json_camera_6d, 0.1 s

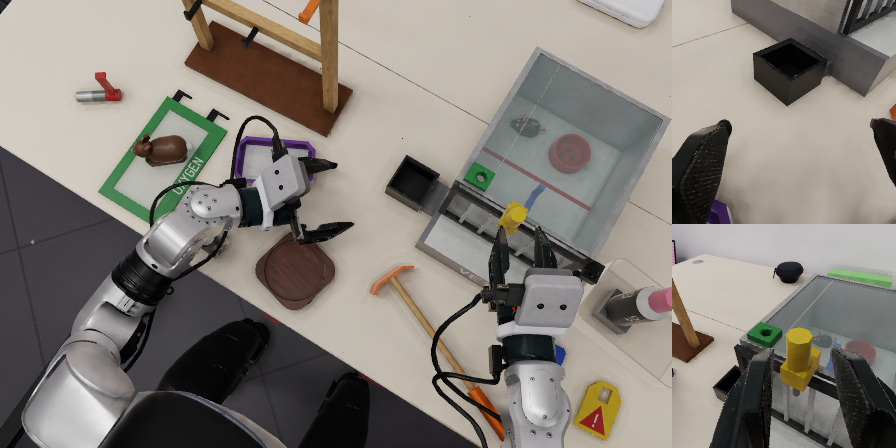R 194 13 656, 4 -92 39, 100 4 -1, 34. L 1 -38 824, 92 -14 37, 27 91 -31, 82. Camera 849, 0 -24 -97
{"right": {"position": [0.194, 0.013, 0.656], "rotation": [0.005, -0.390, -0.921, 0.999, 0.042, -0.012], "gripper": 0.034}, "left": {"position": [0.001, -0.038, 0.824], "rotation": [0.298, -0.386, -0.873, 0.267, 0.912, -0.312], "gripper": 0.082}}

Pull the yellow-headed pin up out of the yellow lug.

{"right": {"position": [0.192, -0.002, 0.665], "rotation": [0.007, -0.395, -0.919, 0.999, 0.038, -0.009], "gripper": 0.034}, "left": {"position": [0.001, -0.038, 0.824], "rotation": [0.298, -0.386, -0.873, 0.267, 0.912, -0.312], "gripper": 0.082}}
